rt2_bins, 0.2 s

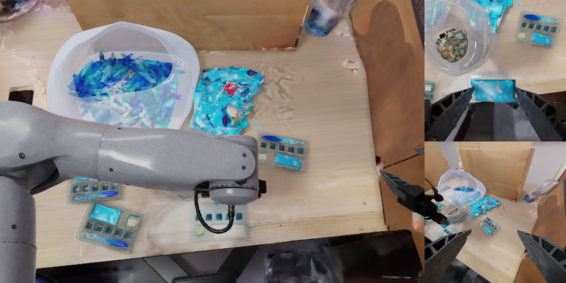R 251 -394 330, 74 31 -59, 40 -92 2, 82. L 266 -91 149, 10 -3 -99, -12 -99 2, 72. Camera 94 -31 848, 41 -4 -91, -10 -99 0

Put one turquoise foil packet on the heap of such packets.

0 128 128 128 128 128 128 1 147 127 139 126 118 122 45
